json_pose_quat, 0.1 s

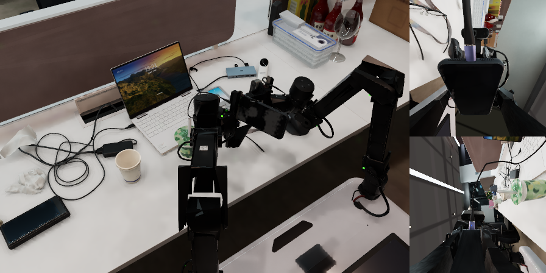R 359 -56 223, 41 90 15, -14 22 -97, 34. L 295 -43 234, 11 -96 -26, 12 -25 96, 80. Camera -248 477 929, 57 -38 -73, -55 -83 0
{"right": {"position": [0.359, -0.056, 0.223], "rotation": [0.755, -0.618, 0.206, -0.079], "gripper": 0.034}, "left": {"position": [0.295, -0.043, 0.234], "rotation": [0.607, 0.790, 0.081, 0.006], "gripper": 0.080}}

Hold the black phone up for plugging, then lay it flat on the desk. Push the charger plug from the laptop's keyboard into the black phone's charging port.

{"right": {"position": [0.347, -0.088, 0.219], "rotation": [0.732, -0.639, 0.222, -0.084]}, "left": {"position": [0.295, -0.043, 0.230], "rotation": [0.596, 0.799, 0.081, 0.007], "gripper": 0.040}}
